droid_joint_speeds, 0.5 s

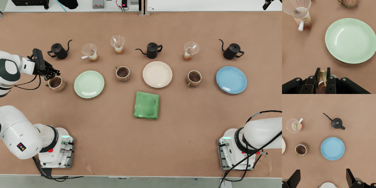R joints 0 -6 -2 -92 1 82 -2, 492 -536 498, -7 1 -100, 1 -100 -1, 89. L joints -43 -32 67 -165 -4 155 92, 381 537 129, 22 -48 -85, -92 -40 -1, 17. Camera -92 12 1041, 35 1 -94, 1 -100 -1

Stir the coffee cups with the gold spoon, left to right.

[0.00, 0.00, 0.00, 0.00, 0.00, 0.00, 0.00, 0.00, 0.29, -0.09, -0.15, -0.14, 0.09, -0.02, -0.02, 1.00]
